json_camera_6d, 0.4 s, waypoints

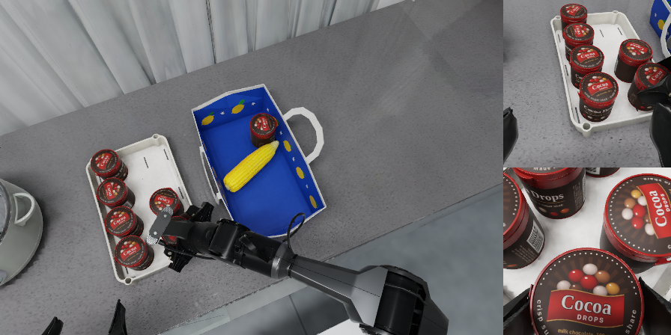R -158 141 738, -56 9 83, 41 -83 37, 64. L -257 240 540, -15 -54 83, 98 -16 7, 91. Camera 793, -1 -41 -91
{"right": {"position": [-0.158, 0.141, 0.738], "rotation": [-0.721, -0.546, -0.427, 0.415, -0.833, 0.365], "gripper": 0.064}, "left": {"position": [-0.257, 0.240, 0.540], "rotation": [-0.096, -0.825, -0.558, 0.985, -0.161, 0.069], "gripper": 0.091}}

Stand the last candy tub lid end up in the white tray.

{"right": {"position": [-0.158, 0.144, 0.744], "rotation": [-0.720, -0.547, -0.428, 0.415, -0.833, 0.367], "gripper": 0.079}, "left": {"position": [-0.257, 0.240, 0.540], "rotation": [-0.095, -0.825, -0.558, 0.985, -0.160, 0.069], "gripper": 0.091}}
